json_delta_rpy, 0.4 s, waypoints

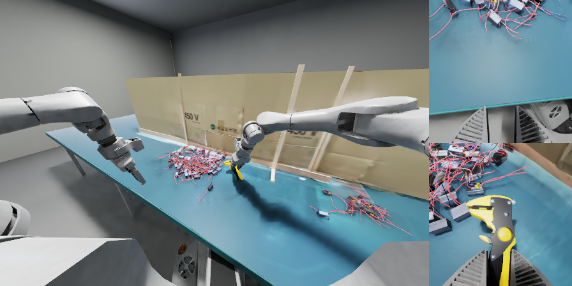R 380 -99 77, 39 11 -91, 23 -97 -1, 29. L 210 401 142, 18 -12 -98, -57 -82 0, 37. Base. Camera -240 26 573, 89 1 -45, 1 -100 0

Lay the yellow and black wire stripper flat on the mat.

{"right": {"position": {"x": -59.1, "y": -43.6, "z": 0.0}, "rotation": {"roll": -0.4, "pitch": -0.6, "yaw": 23.7}, "grip": 0.16}, "left": {"position": {"x": 0.2, "y": -0.1, "z": 0.0}, "rotation": {"roll": 0.0, "pitch": 0.1, "yaw": -0.1}}, "base": {"forward": -0.2, "left": 0.0, "turn_left": 0.0}}
